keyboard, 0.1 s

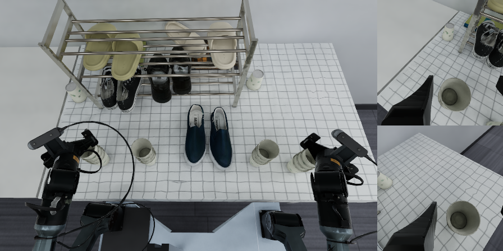R 415 618 191, 52 64 57, 69 7 -72, 99. L -380 617 224, -38 63 68, 85 -5 52, 98. Camera 869, -2 91 41, 100 2 0

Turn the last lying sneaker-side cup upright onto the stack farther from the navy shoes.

-
